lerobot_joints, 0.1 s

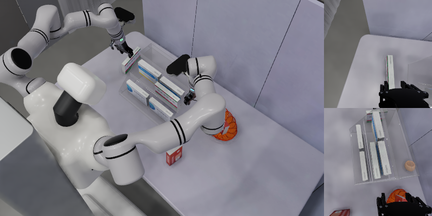R joints 73 74 -143 -71 89 63 -32, 455 -133 195, 24 16 -96, 96 -20 21, 58. L joints -57 -82 126 53 116 70 145, 486 288 120, 26 7 -96, 14 -99 -4, 41. Camera -189 -528 1315, 40 35 -85, 65 -76 -1
{"right_j1.pos": 72.6, "right_j2.pos": 73.7, "right_j3.pos": -142.8, "right_j4.pos": -70.6, "right_j5.pos": 89.5, "right_j6.pos": 62.8, "right_j7.pos": -32.0, "right_grip.pos": 90, "left_j1.pos": -57.1, "left_j2.pos": -81.9, "left_j3.pos": 126.4, "left_j4.pos": 53.5, "left_j5.pos": 116.1, "left_j6.pos": 70.0, "left_j7.pos": 144.9, "left_grip.pos": 64}

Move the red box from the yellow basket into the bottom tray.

{"right_j1.pos": 71.6, "right_j2.pos": 75.6, "right_j3.pos": -143.4, "right_j4.pos": -66.5, "right_j5.pos": 86.6, "right_j6.pos": 63.5, "right_j7.pos": -31.6, "right_grip.pos": 92, "left_j1.pos": -57.1, "left_j2.pos": -81.9, "left_j3.pos": 126.4, "left_j4.pos": 53.5, "left_j5.pos": 116.1, "left_j6.pos": 70.0, "left_j7.pos": 144.9, "left_grip.pos": 65}
